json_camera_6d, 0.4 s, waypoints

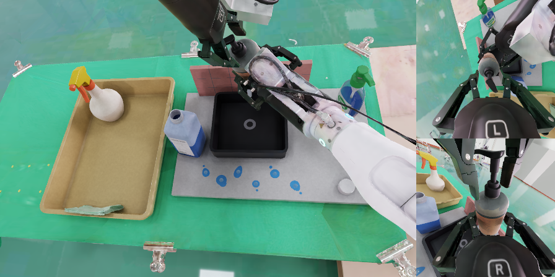R 84 -166 624, -41 -58 70, 66 -72 -21, 66. L 54 -171 553, 44 15 88, -20 98 -6, 58. Camera 700, -19 -44 -88
{"right": {"position": [0.084, -0.166, 0.624], "rotation": [-0.624, -0.382, -0.682, 0.665, -0.718, -0.207], "gripper": 0.066}, "left": {"position": [0.054, -0.171, 0.553], "rotation": [0.872, 0.153, -0.464, -0.204, 0.977, -0.061], "gripper": 0.058}}

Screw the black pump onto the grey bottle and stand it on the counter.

{"right": {"position": [0.109, -0.146, 0.624], "rotation": [-0.581, -0.441, -0.684, 0.716, -0.676, -0.174], "gripper": 0.025}, "left": {"position": [0.022, -0.177, 0.501], "rotation": [0.873, 0.110, -0.475, -0.160, 0.985, -0.066], "gripper": 0.058}}
